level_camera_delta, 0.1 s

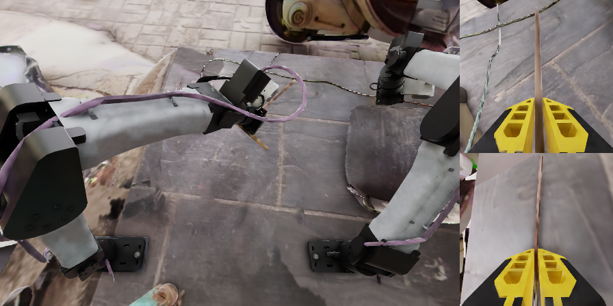R 552 527 429, 61 78 16, -16 32 -93, 5. L 73 463 317, 43 77 47, 74 0 -68, 11. Camera 548, 0 92 39, 100 0 0

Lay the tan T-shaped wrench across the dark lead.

R500500500500500500495 L515471524509493493489
